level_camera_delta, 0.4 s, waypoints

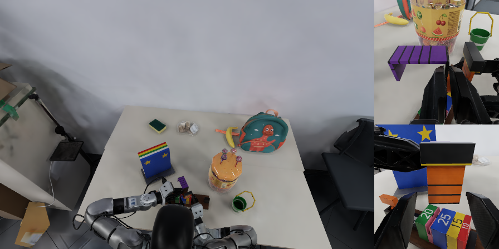R 20 914 316, -39 -1 92, 91 12 39, 52. L -3 877 333, 88 29 39, 41 -1 -91, 4. Camera 1030, 2 77 64, 100 -3 0

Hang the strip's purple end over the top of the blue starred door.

R499506500497499498460 L500500500500500500496
